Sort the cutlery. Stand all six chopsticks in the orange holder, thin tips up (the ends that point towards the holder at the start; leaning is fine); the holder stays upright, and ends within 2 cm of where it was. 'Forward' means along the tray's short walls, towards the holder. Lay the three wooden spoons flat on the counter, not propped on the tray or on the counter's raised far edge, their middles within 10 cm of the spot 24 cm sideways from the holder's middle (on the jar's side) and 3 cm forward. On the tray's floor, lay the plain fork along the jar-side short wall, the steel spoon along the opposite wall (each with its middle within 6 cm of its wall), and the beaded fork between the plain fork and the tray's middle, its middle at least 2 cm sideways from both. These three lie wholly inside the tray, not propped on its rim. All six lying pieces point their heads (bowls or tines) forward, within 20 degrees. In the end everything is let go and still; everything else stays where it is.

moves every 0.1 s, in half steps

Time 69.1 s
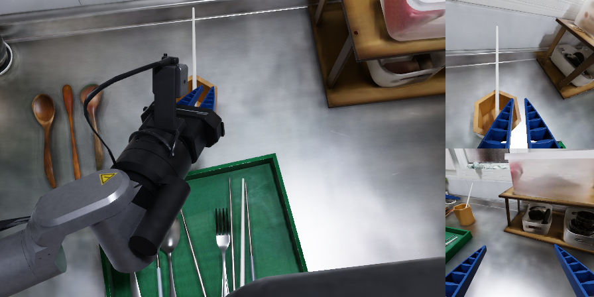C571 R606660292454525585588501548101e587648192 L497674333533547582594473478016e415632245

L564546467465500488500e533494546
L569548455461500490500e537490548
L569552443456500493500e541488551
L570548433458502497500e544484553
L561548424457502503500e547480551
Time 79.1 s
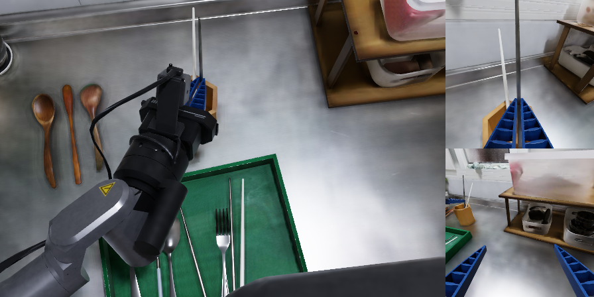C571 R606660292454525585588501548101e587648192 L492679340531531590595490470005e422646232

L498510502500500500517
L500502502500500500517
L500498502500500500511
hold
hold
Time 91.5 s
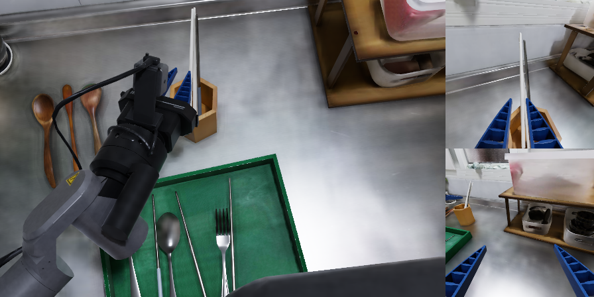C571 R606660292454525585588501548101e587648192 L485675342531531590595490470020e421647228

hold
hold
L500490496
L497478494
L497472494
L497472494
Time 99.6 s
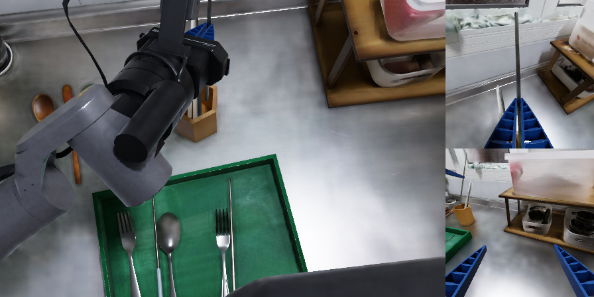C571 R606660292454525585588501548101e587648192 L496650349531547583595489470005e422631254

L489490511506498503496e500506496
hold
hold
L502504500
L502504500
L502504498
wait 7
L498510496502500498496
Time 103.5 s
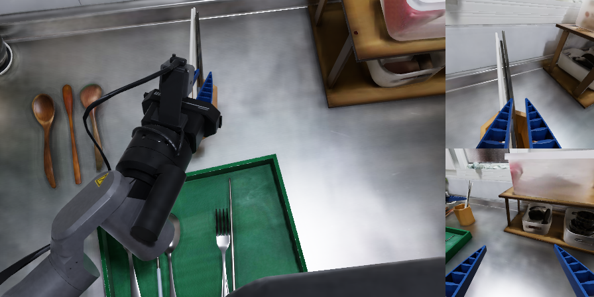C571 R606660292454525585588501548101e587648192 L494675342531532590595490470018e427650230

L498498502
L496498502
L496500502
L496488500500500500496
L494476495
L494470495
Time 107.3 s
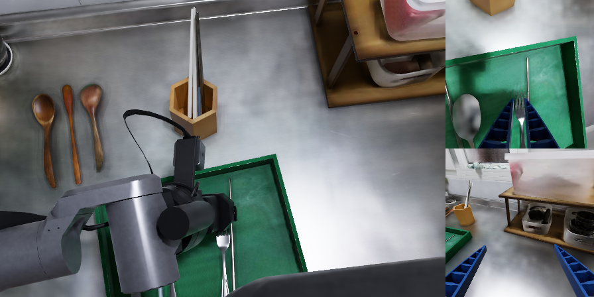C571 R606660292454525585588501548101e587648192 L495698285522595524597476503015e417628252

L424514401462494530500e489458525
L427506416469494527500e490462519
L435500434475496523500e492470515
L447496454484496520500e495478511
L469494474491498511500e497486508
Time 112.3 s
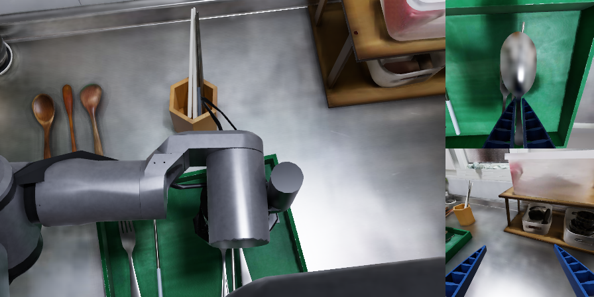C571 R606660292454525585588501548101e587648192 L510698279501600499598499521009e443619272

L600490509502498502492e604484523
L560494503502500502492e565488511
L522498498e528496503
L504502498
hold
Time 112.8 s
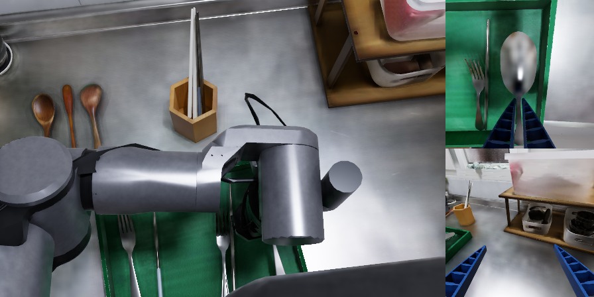C571 R606660292454525585588501548101e587648192 L521696280500600500598500522009e456617275

hold
L502502496
L502502496
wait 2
L500514498
L500526500
L498530498
L500530498
L500530498
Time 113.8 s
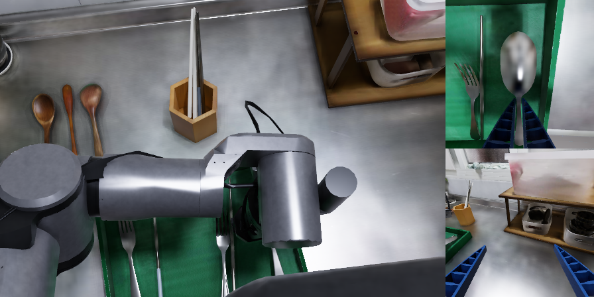C571 R606660292454525585588501548101e587648192 L521703280500600500598500521009e457620274

L500528498
L500524498
L500514498
L500510498
L500512500e504494502
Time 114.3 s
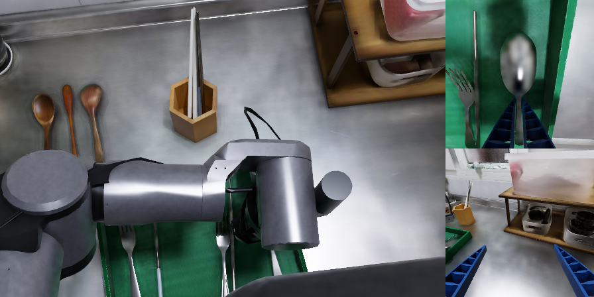C571 R606660292454525585588501548101e587648192 L521707280500600500598500521009e457622273

L500508498500500500514e504494502
L500500502500500500508
hold
hold
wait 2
L500488502
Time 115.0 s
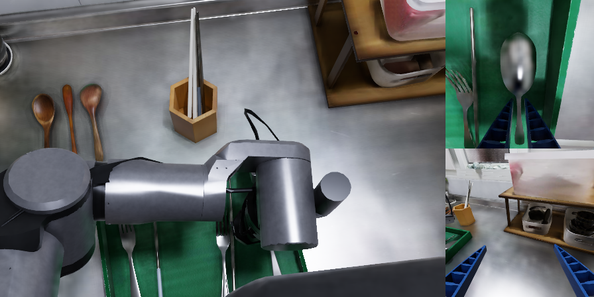C571 R606660292454525585588501548101e587648192 L521707280500600499598500521016e457621273

L500476502
L500470502
L500470500
L498470502
L498470502
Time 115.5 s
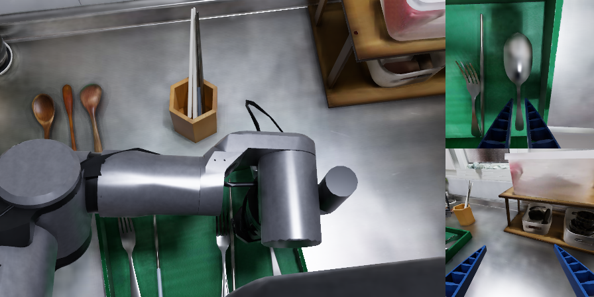C571 R606660292454525585588501548101e587648192 L521700279500600499598500521016e456618275

L500482502
L500494502
hold
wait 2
L488500501e486504498
L458500497498500498500e451518489
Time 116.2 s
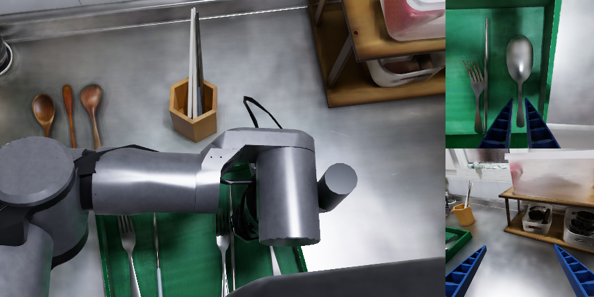C571 R606660292454525585588501548101e587648192 L519698280501600500598500521016e452618274

L420504493495504493500e405532471
L383508487495504491500e371540450
L358510478498504496500e357538426
L345508467500504502500e363526411
L354502460502504504500e380512406
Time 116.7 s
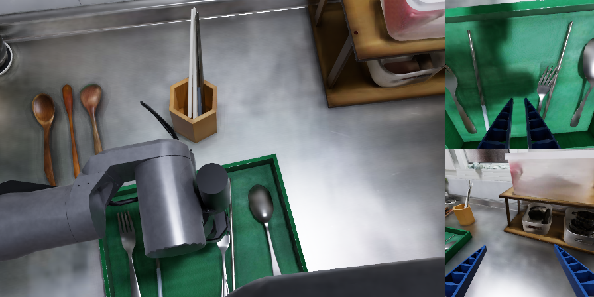C571 R606660292454525585588501548101e587648192 L486699275503600499599497515016e423625260

L378500460503506506500e408500418
L423500471501504506500e446496446
L471500487e480498478
L496500498
hold
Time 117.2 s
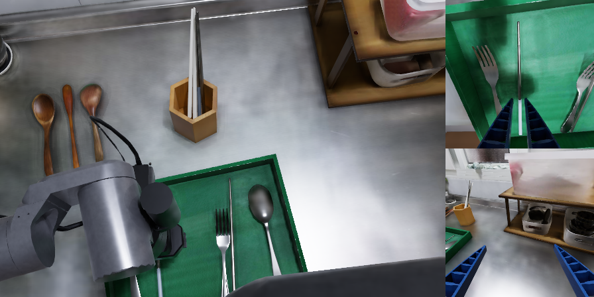C571 R606660292454525585588501548101e587648192 L472699271500600500599500513016e412625249

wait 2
L500512498
L500524496
L503522494
L503524494
L502528498
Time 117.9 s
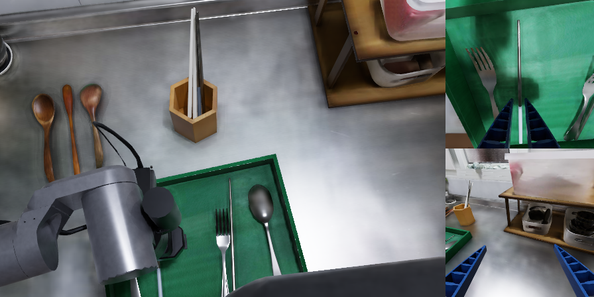C571 R606660292454525585588501548101e587648192 L472704271500600500599500513016e412626248

L500530496e502504500
L502524496
L500514498
L502510500
L502508498500500500484
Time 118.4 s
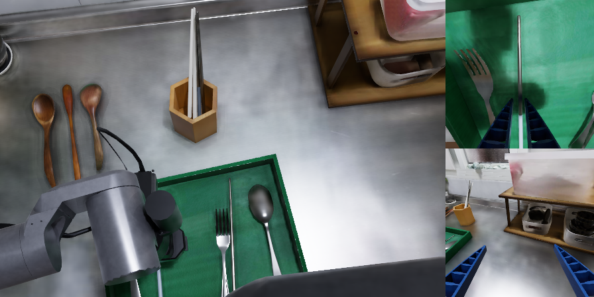C571 R606660292454525585588501548101e587648192 L472708271499600500599501513011e412627248

L502504496500500500484
L502502496
L502502496
hold
L502490496
L502478498
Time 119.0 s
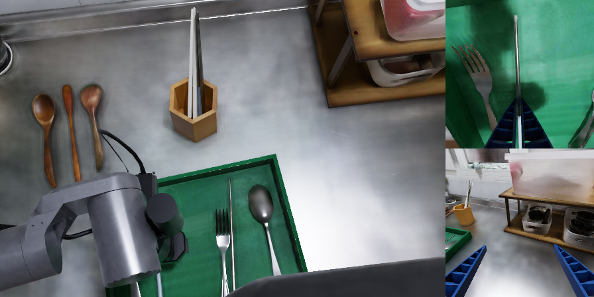C571 R606660292454525585588501548101e587648192 L473707270500600500599500513005e412627248

L500470504
L497468506
L498468504
L500468504
L499468506
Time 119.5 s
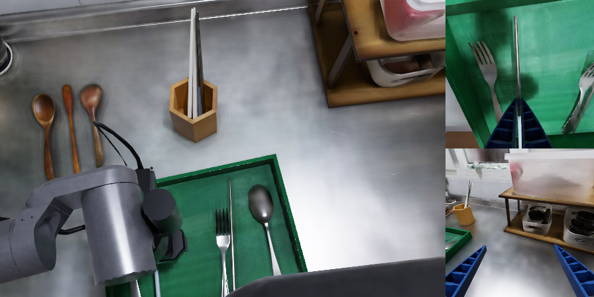C571 R606660292454525585588501548101e587648192 L473701270500600499599500513005e412624249

L497470506
L497480506e493474513
L500492504e495480510
L498498504
hold
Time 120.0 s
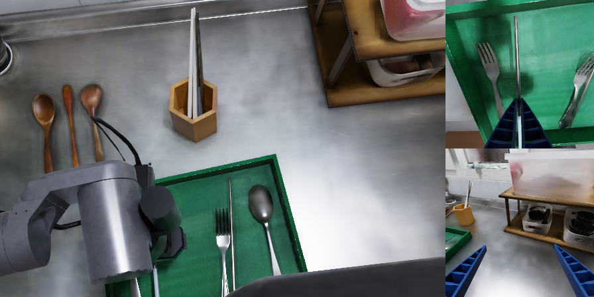C571 R606660292454525585588501548101e587648192 L473697270500600500599500513005e411621252

hold
L506496523506502497496e498498500
L526486577524506486496e498496502
L548462650547510477496e500496502
L554428705567514475496e502496504
L551388731579518476496e502498504
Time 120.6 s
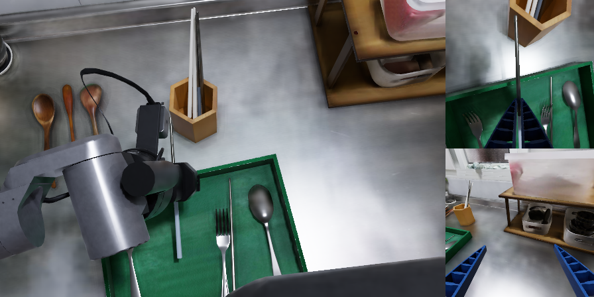C571 R606660292454525585588501548101e587648192 L483686305517591538598482498005e411620252

L537352727587520481496e502496504
L518330705585520491496e500496502
L498332663576516500496e502498502
L493356616562510503496e500498502
L493412564536506504496e500500500
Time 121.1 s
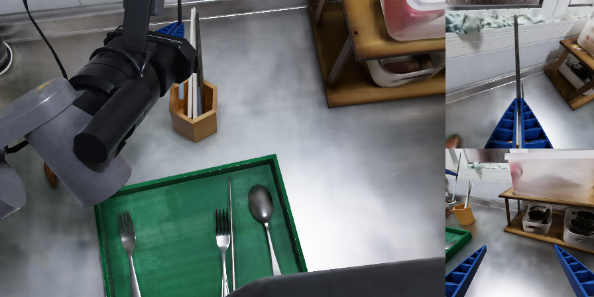C571 R606660292454525585588501548101e587648192 L486647348530549582595489471005e411619253

L495468524512502501496e500500500
L499492506
hold
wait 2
L498510498504500498496
L499522494
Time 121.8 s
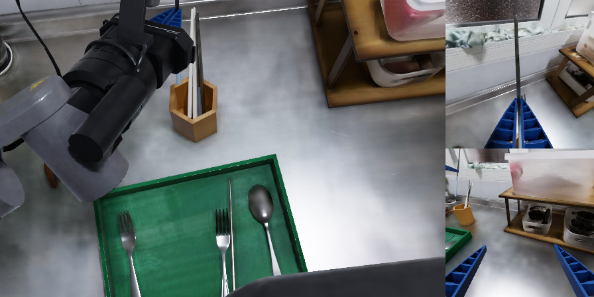C571 R606660292454525585588501548101e587648192 L485645350530544584595491471005e411621252

L499532488502500498496
L501530490504500498496
L499532490504500498496
L501526490
L499526490502500498496
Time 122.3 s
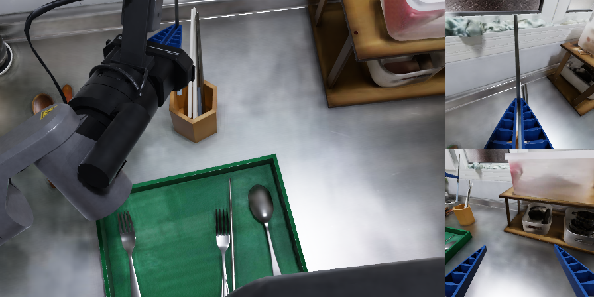C571 R606660292454525585588501548101e587648192 L485652348531541586595491470005e411627247

L501528490
L499534490502500498496
L499530490504500496496
L497532490504498496496
L497528492
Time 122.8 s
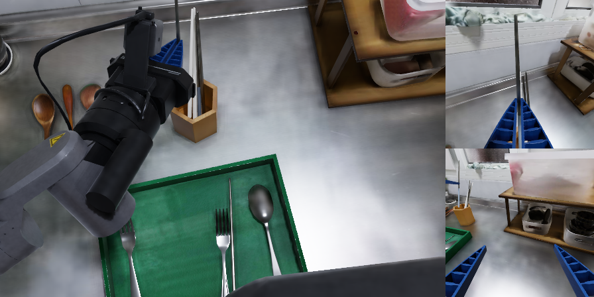C571 R606660292454525585588501548101e587648192 L484659346531536588595490470005e412633241

L499526492502500498496
L499526492504500498496
L497530492504498498496
L497530492
L497530492504500498496
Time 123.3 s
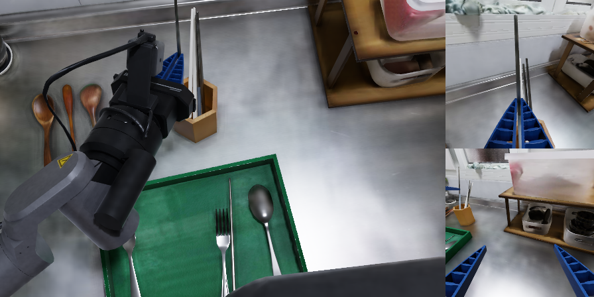C571 R606660292454525585588501548101e587648192 L484665344531532589595491470005e415638236

L497524494
L497528494
L498526498
L498528498
L498526496
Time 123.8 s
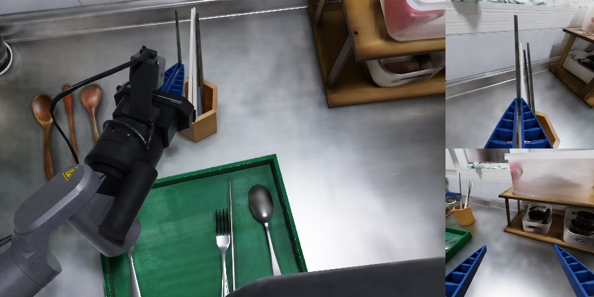C571 R606660292454525585588501548101e587648192 L484672343532532590595491470005e417642232

L498522496
L498520498
L498518500
L498512500
L498504500500498498519
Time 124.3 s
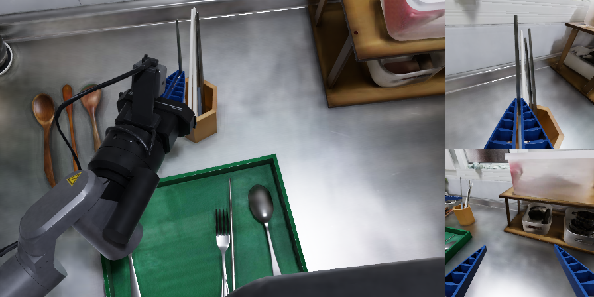C571 R606660292454525585588501548101e587648192 L484676342531532590595491470007e418644230

L498500500500498498519
L500502500500500498512
hold
hold
hold
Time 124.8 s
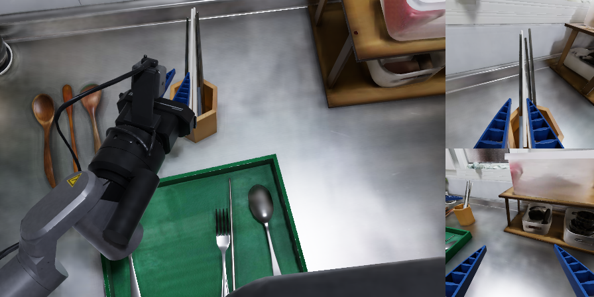C571 R606660292454525585588501548101e587648192 L484676342532531590595490470022e419644230

L496488496500500500494
L497476494500500500494
L495472493
L497470494
L495470491
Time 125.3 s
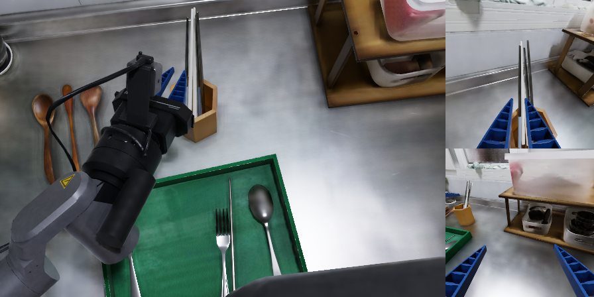C571 R606660292454525585588501548101e587648192 L483671340532531590595489470017e416642230

L496478496
L498490500
hold
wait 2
L502500500498500500500e500498504
L519508496491500493500e503498512
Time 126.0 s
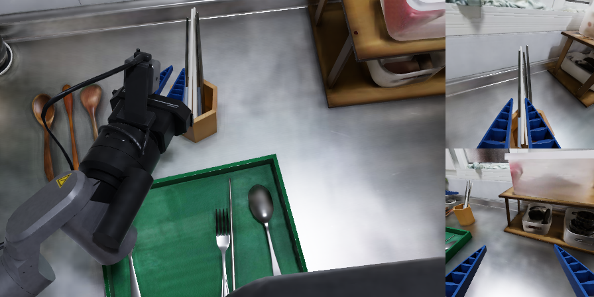C571 R606660292454525585588501548101e587648192 L484669340532532589595488471017e415641231

L542516488481500486500e507496525
L565522477474500481500e514494536
L582528465466502478500e517492546
L594538450458504479500e520488553
L596544432452506483500e524484559
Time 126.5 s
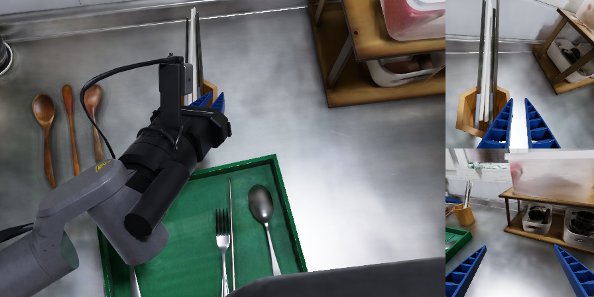C571 R606660292454525585588501548101e587648192 L501678330539553575591463479017e419639241

L596548412447506488500e527478561
L584552395444506496500e531474564
L568552379443506504500e533470564
L542552370446506514500e533466562
L517548365449506525500e536462558
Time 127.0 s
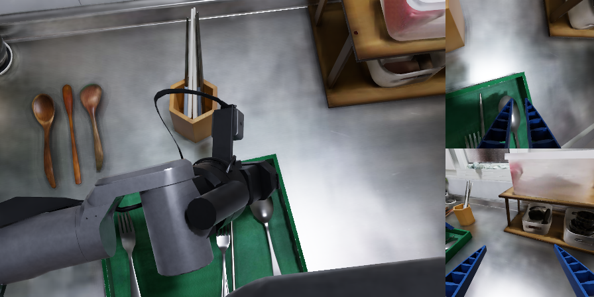C571 R606660292454525585588501548101e587648192 L517693299538585537592460499017e427631257

L488540368452506531500e536460554
L467530378460506534500e531460548
L451522396466504536500e530462539
L443512413472504535500e529466533
L445504436481502530500e523470527
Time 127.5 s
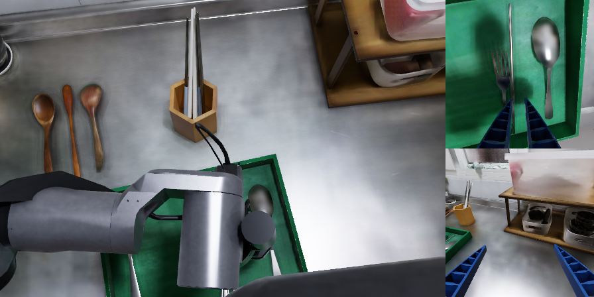C571 R606660292454525585588501548101e587648192 L506699271509600504599491506017e434622268

L457500455487502525500e518478518
L475500475494502515500e513488511
L491500491e504496504
L496500496
hold
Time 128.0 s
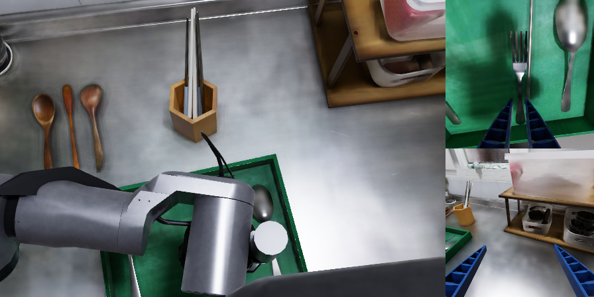C571 R606660292454525585588501548101e587648192 L501699267500600500600500505017e436620270

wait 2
L501512494
L499524490500502500500
L501522490
L501522494
L502526498
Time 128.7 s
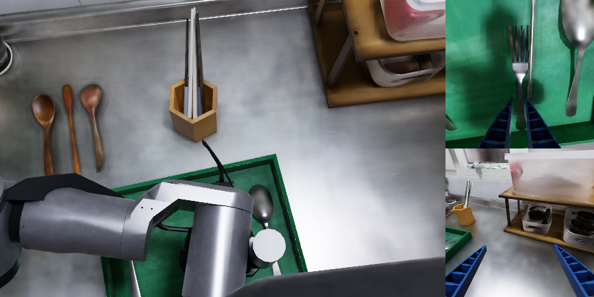C571 R606660292454525585588501548101e587648192 L501703266500600501600500505017e436622269

L500530496
L502524496
L502516498
L502510498
L500506498498502500483
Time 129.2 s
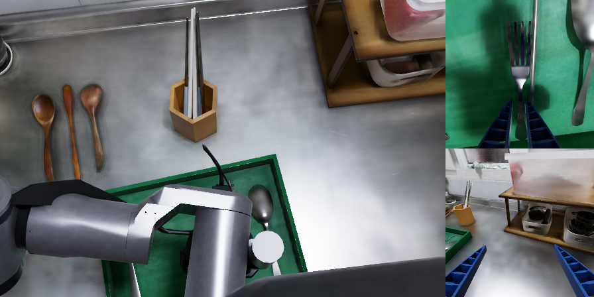C571 R606660292454525585588501548101e587648192 L501708265500600500600500504012e437624268

L502504498498502500483
L502502500500500500495
L502502500500500500495
L502502498500500500495
L500490500
L500478502
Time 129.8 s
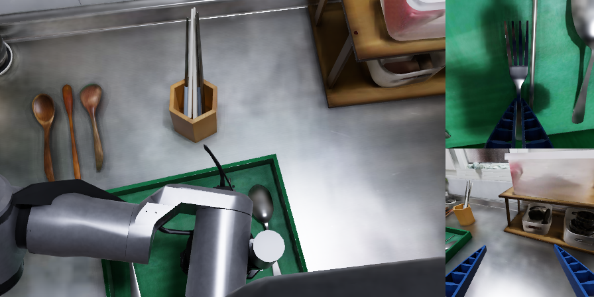C571 R606660292454525585588501548101e587648192 L501707265499600499600501504006e437623268

L501470506
L501470508
L499470508
L499470508
L501470506
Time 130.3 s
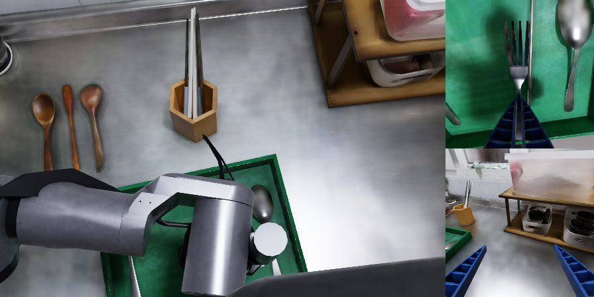C571 R606660292454525585588501548101e587648192 L501700266499600499600501504006e436620270

L501470506
L499480506
L500494504
hold
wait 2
L489502505500496498495e485506492
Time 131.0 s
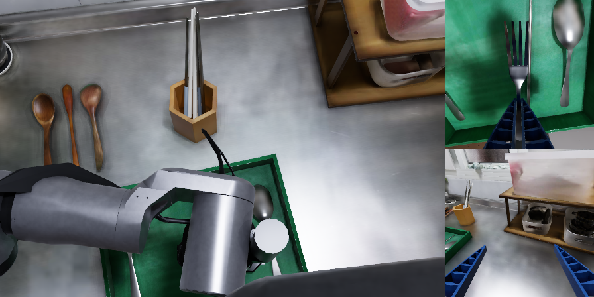C571 R606660292454525585588501548101e587648192 L500697267500600500600500504006e434619269

L461512508498488496495e449518470
L425526506498480496495e416528442
L398532499500476500495e404528423
L396530491500478502495e414520422
L427520490498486504495e444510444
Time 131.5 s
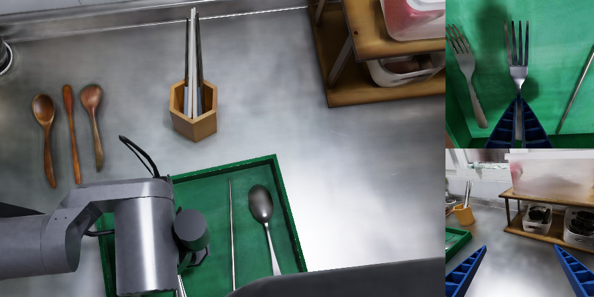C571 R606660292454525585588501548101e587648192 L480703267500600500598500520006e417623256

L470508495e479504476
L494502499
hold
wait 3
L502510500
L502520500
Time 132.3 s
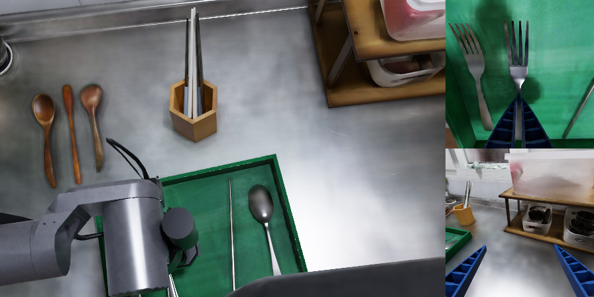C571 R606660292454525585588501548101e587648192 L477704267500600500598500522006e414624253

L500524496
L500520496
L500516496
L502508496500500500514
L502504498500500500512
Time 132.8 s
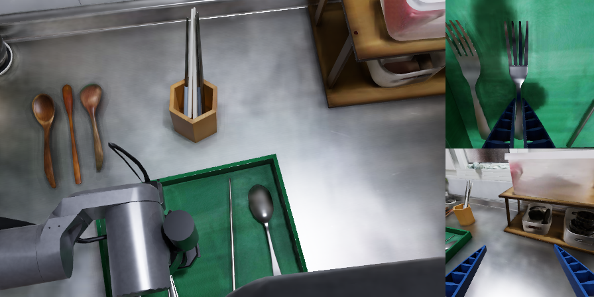C571 R606660292454525585588501548101e587648192 L477708267499600500598501522009e415626252

L502502498500500500508
hold
L502502496
L502502496
L502488496
L500476498
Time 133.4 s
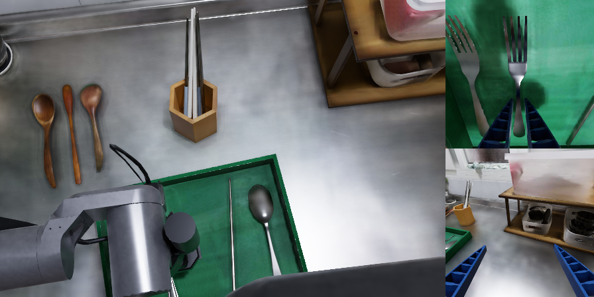C571 R606660292454525585588501548101e587648192 L478707266499600500598501522017e415626252

L500470504
L498470504
L500468504
L499468506
L499480506
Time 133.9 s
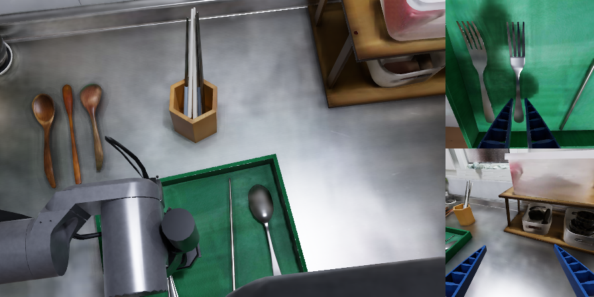C571 R606660292454525585588501548101e587648192 L478700266500600500598500522017e414623254

L498492504
L498496502
L498498502
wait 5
L515500510500504498500e513500511
L557502528498510496500e548502541
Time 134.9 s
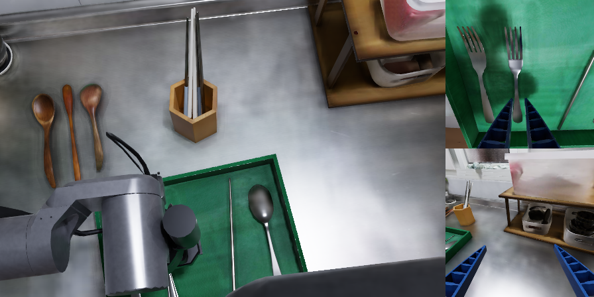C571 R606660292454525585588501548101e587648192 L480699268500600500598500520017e417622256

L606504542498520496500e595500573
L628500546500526500500e622490584
L615498535502524502500e619482569
L576498522504516502500e582484541
L529500507502508502500e536492516
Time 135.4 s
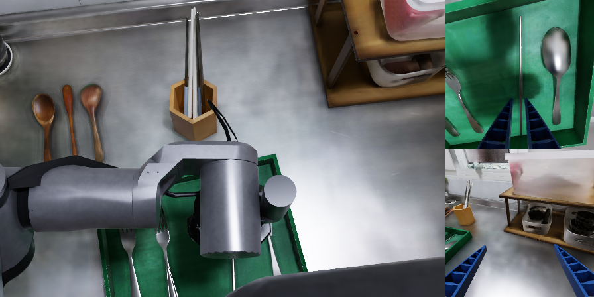C571 R606660292454525585588501548101e587648192 L505699277500600500600500504017e440620271

L506500501
hold
hold
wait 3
L502514500
L502524504
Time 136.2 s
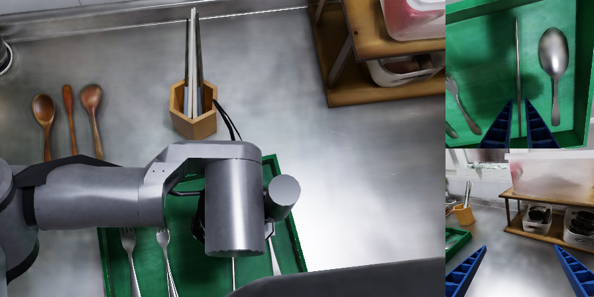C571 R606660292454525585588501548101e587648192 L505701277500600500600500503017e441620271

L498522502
L498522500
L500528500
L500530498
L498524498
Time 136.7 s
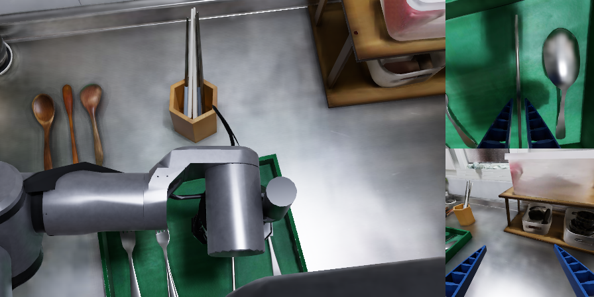C571 R606660292454525585588501548101e587648192 L505707278500600500600500503017e442623270

L498516498
L500510498
L500506498500500500483
L500504498500500500483
L500502500500500500495
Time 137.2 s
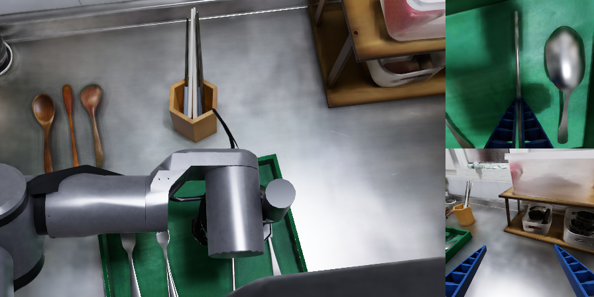C571 R606660292454525585588501548101e587648192 L505709278500600500600500503005e442623270

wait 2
L498490500
L498478500
L500468502
L500468504
L500470504
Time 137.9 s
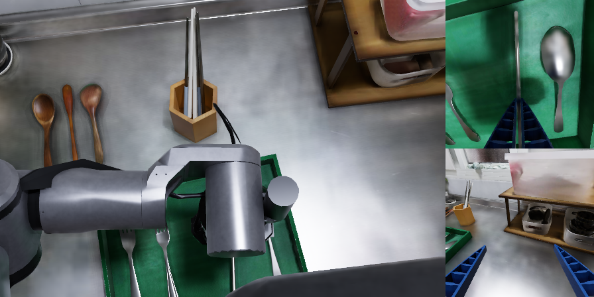C571 R606660292454525585588501548101e587648192 L505703277500600500600500503005e441621271

L498470504
L500468504
L500468504
L500480504
L498492504
